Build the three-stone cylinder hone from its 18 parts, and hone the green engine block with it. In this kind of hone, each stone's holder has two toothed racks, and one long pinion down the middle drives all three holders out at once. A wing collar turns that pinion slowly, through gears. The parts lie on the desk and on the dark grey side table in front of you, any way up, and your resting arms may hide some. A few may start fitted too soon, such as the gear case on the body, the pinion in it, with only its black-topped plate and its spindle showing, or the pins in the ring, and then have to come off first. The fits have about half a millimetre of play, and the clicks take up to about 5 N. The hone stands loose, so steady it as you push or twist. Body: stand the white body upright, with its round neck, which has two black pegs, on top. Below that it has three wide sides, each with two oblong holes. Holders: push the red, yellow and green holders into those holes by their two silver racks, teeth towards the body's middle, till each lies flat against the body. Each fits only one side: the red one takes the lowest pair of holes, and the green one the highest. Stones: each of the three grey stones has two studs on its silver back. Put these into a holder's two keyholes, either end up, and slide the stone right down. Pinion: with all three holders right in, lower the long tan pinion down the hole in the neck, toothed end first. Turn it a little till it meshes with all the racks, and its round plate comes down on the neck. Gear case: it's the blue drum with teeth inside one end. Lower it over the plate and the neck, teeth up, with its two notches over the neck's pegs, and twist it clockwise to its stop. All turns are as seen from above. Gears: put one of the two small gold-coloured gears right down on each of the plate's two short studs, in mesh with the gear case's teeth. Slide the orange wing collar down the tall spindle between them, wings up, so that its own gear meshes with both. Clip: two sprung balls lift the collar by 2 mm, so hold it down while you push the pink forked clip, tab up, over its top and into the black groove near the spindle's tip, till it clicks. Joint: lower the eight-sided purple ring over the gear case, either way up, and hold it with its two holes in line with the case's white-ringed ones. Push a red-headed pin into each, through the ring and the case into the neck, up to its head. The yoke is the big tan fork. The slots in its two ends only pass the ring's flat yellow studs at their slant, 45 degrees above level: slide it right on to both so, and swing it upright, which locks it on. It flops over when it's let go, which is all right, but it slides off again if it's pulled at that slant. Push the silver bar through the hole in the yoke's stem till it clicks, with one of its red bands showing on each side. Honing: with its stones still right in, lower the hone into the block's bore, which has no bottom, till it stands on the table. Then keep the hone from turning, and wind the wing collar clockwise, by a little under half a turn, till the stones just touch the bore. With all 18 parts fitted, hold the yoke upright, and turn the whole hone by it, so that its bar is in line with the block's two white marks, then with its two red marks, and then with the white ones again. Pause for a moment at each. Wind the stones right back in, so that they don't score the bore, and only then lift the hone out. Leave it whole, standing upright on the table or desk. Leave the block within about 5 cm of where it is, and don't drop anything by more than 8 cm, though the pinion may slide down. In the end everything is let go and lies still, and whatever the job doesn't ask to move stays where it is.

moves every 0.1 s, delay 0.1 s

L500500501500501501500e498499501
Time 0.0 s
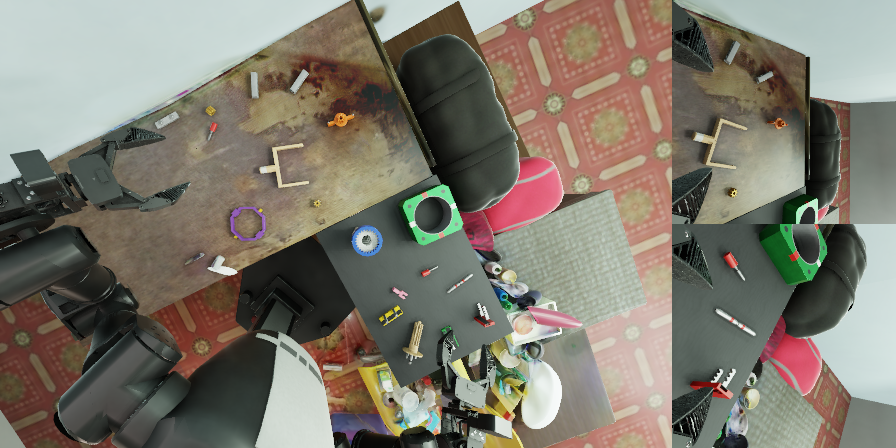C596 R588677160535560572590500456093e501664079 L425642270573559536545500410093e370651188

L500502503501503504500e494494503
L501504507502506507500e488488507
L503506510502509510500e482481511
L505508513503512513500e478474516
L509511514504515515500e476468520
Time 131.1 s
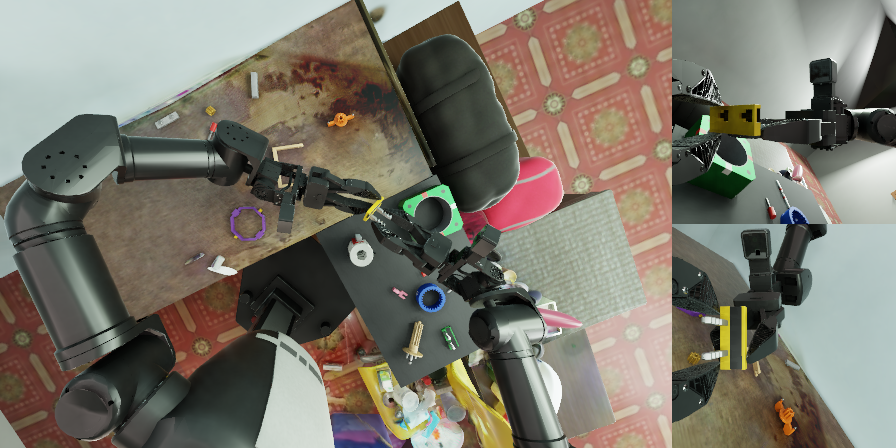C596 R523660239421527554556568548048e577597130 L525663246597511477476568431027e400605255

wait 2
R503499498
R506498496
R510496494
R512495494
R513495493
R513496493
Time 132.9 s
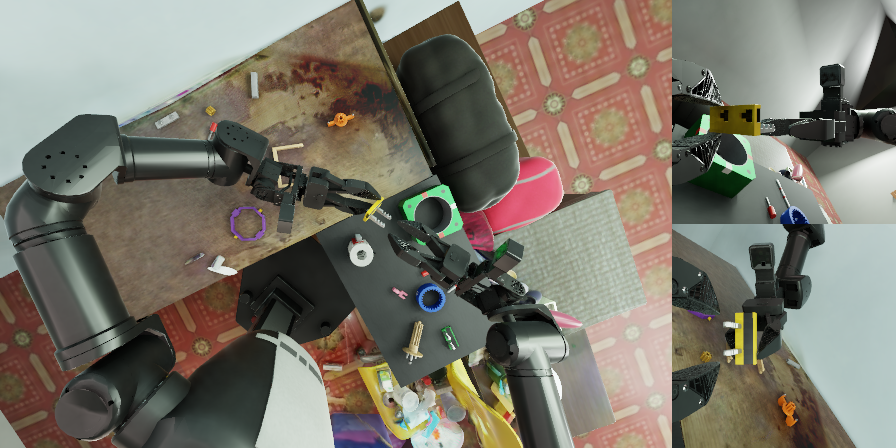C596 R532657232420527554556568548048e579595124 L525663245597511477476568431027e400605255

R503499500
R503499500
R502499500
R502500500
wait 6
L496500496498498501490
L492500491496496503490
L490498489494495503490
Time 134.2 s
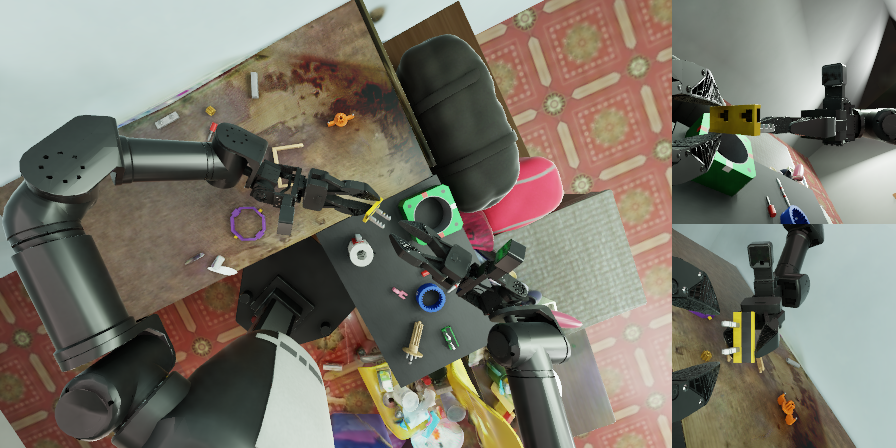C596 R533657232421527554556568548048e579594124 L524664244597512479477567429027e398604254

R499501499500499498530 L491497488494496502490
R498502497499498497530 L491498488494496503490
R497502497499498496522 L491498489494495503490
R495503496500497495508 L491498488494495503490
R495502497500497496500 L493498491496496502490
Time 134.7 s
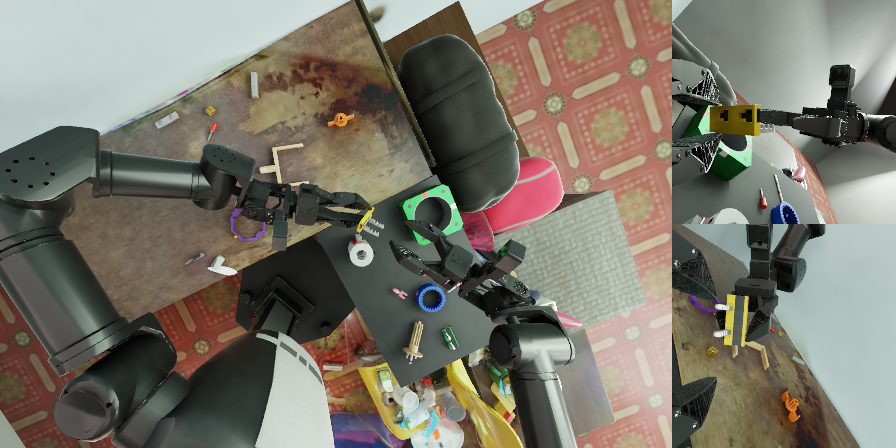C596 R533658231421531553558565549077e579593124 L520664239598516486479558421027e389603251

R495502497499498496500 L493497491496496502490
R495503496499497495500 L492498491495495502490
R494503494500496494500 L491498489494495502490
R494504495500496494500 L491498488494495503490
R494504495499496494500 L491498489494496503490
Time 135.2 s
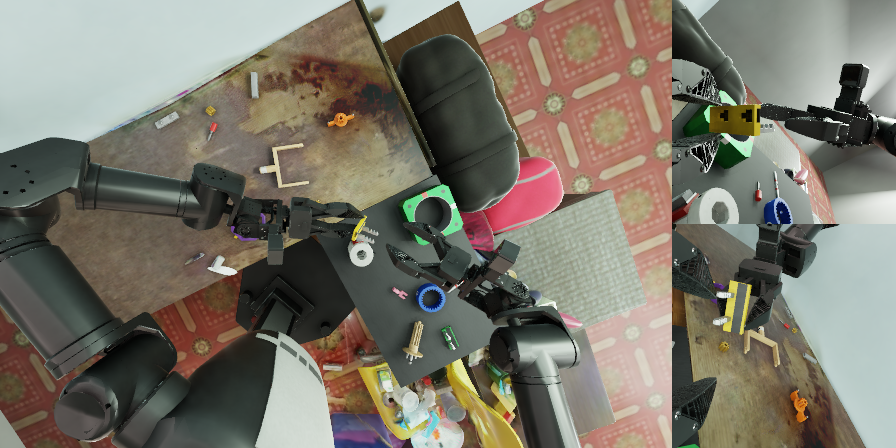C596 R532659229422539549562560551077e579590124 L516664234598520492483550415027e383603248

R494504495499496494500 L491497489494496502490
R494503495499496493500 L491498489494495503490
R494504494499496493500 L491498488494495503490
R493503494500496493500 L492497488495495502490
R494504494500496493500 L492498489495495503490
